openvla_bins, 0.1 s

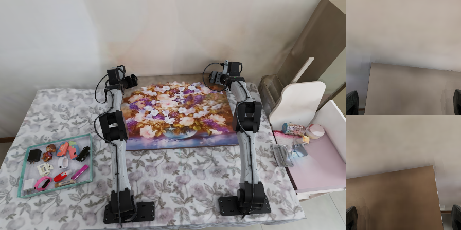R 269 -227 1159, -26 -28 93, 95 13 30, 92. L -265 -210 1154, 19 -38 91, 94 -21 -28, 91. Camera 861, -2 -56 -83

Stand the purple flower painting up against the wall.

128 128 128 128 128 128 240 128 128 128 129 128 128 239
